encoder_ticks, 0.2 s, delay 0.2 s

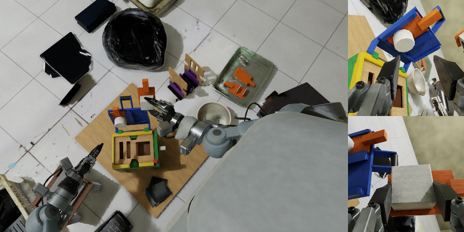R joints -85 50 -8 129 -48 -41 11, 405 -118 396, 97 13 -21, 24 -29 93, 48. L joints 38 -32 25 -82 -88 26 45, 448 113 319, 25 -93 -26, -42 -35 84, 42. Camera 123 51 1200, 21 -23 -95, -75 -67 0
1084,2615,1956,3510,1505,1577,2177,48,2482,1680,2337,1115,1043,2349,2560,42

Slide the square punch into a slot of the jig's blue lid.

1138,2710,1920,3419,1338,1575,2127,4,2482,1680,2337,1115,1043,2349,2560,42
